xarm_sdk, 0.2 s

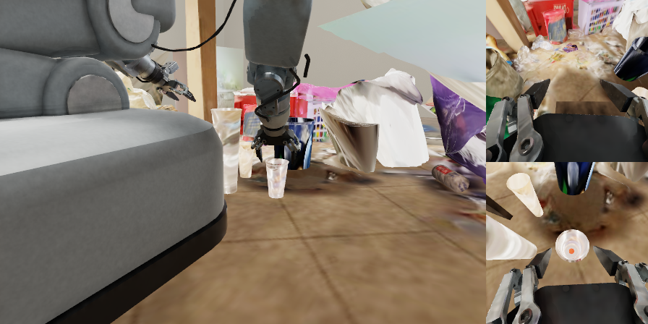R 298 -218 105, 56 20 -80, 33 -95 -1, 82. L 431 214 250, 82 -11 -56, -13 -99 -1, 92. Camera -476 -579 323, 83 50 -25, 52 -85 0
right.set_servo_cartesian([298.4, -217.8, 104.6, -179.6, -36.6, 18.8])
right.set_gripper_position(686)
left.set_servo_cartesian([430.5, 214.0, 249.5, -179.4, -56.2, -8.0])
left.set_gripper_position(769)

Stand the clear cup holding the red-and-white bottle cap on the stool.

right.set_servo_cartesian([305.0, -213.7, 81.6, -179.6, -36.6, 18.8])
right.set_gripper_position(647)
left.set_servo_cartesian([437.2, 207.4, 261.3, -189.0, -55.8, -0.7])
left.set_gripper_position(711)
